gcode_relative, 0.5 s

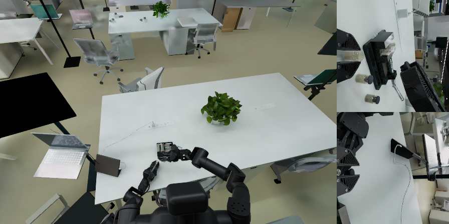R 483 108 124, 13 88 -46, 99 -16 -4, 17. L 477 135 18, 88 -43 -20, -44 -90 2, 21. Camera -50 78 1301, 65 -3 -76, -3 -100 2

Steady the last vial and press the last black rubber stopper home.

T1 G91 G1 X2.7 Y25.3 Z-6.6 A4.2 B-2.9 C2.9 S0.0
T2 G91 G1 X0.6 Y3.2 Z17.1 A-10.5 B1.0 C0.2 S0.0
